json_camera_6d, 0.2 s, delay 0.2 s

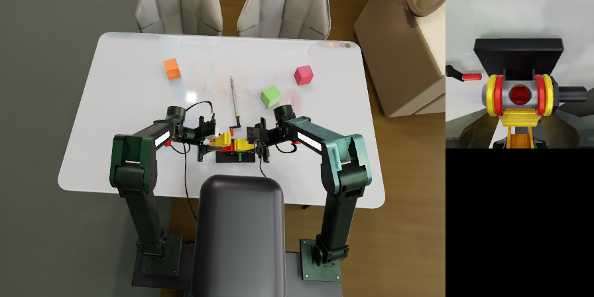R 99 -13 931, -71 25 66, 1 94 -34, 45. L -12 -24 897, 88 16 44, 0 -94 33, 45. Camera 949, -1 -34 -94
{"right": {"position": [0.099, -0.013, 0.931], "rotation": [0.701, 0.241, 0.671, 0.006, 0.939, -0.344], "gripper": 0.045}, "left": {"position": [-0.012, -0.024, 0.897], "rotation": [-0.466, 0.289, 0.836, 0.004, -0.944, 0.329], "gripper": 0.045}}

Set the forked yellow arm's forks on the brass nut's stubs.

{"right": {"position": [0.099, -0.013, 0.931], "rotation": [0.700, 0.242, 0.672, 0.006, 0.939, -0.344], "gripper": 0.000}, "left": {"position": [-0.014, -0.023, 0.900], "rotation": [-0.476, 0.299, 0.827, -0.004, -0.941, 0.338], "gripper": 0.000}}
